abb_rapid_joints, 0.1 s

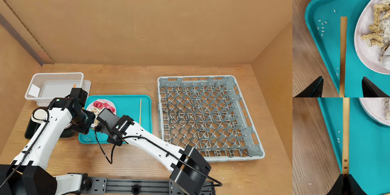R joints 58 106 86 -51 -6 -17, 217 114 134, 8 32 -95, 97 -26 0, 6. L joints -1 87 69 -72 0 -76, 254 248 138, -1 -1 -100, 97 -26 -1, 44. Camera 52 -38 842, 47 1 -88, 3 -100 0
T_ROB_R: MoveAbsJ [57.8,106.3,86.4,-51.2,-6.2,-17.3], vmax, fine, tool0;
T_ROB_R: g_MoveTo 5.6;
T_ROB_L: MoveAbsJ [-0.8,87.0,68.6,-72.5,0.2,-75.6], vmax, fine, tool0;
T_ROB_L: g_MoveTo 44.4;

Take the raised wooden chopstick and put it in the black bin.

T_ROB_R: g_MoveTo 0.0;
T_ROB_L: MoveAbsJ [-1.4,88.0,64.9,-68.5,-0.2,-76.3], vmax, fine, tool0;
T_ROB_L: g_MoveTo 44.8;
